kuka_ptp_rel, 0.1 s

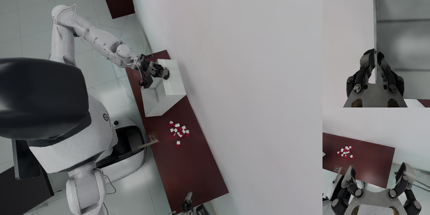R joints -110 -36 142 -110 -14 -21 65, 400 -490 313, 77 23 -60, 26 -96 -4, 120. L joints -26 -13 26 -130 75 -4 -18, 469 151 392, 76 -56 -34, -39 2 -92, 3. Camera 305 -214 1112, 10 28 -96, 94 -34 0

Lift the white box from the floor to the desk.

L: PTP_REL {A1 0.02, A2 -0.02, A3 0.04, A4 -0.06, A5 0.03, A6 0.01, A7 -0.14}
L: GRIP(0.0)
